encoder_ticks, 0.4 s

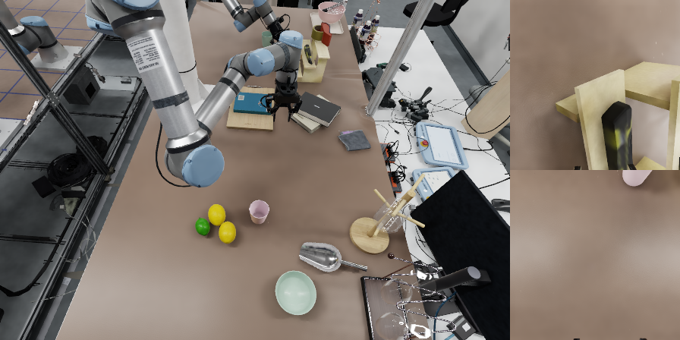R joints 53 -66 120 -119 118 131, 474 -360 248, 1 -14 -99, -100 -6 0, 55. L joints -40 -89 -91 -164 -90 -148, 526 431 92, 60 -33 -73, 75 -7 65, 45. Camera 388 -1142 997, -1 57 -82, 100 6 3
2646,1296,3409,699,3389,3535,55,1589,1033,1012,178,1024,370,45

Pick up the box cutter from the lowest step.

2646,1296,3409,699,3389,3535,55,1577,1071,1019,121,1044,311,45
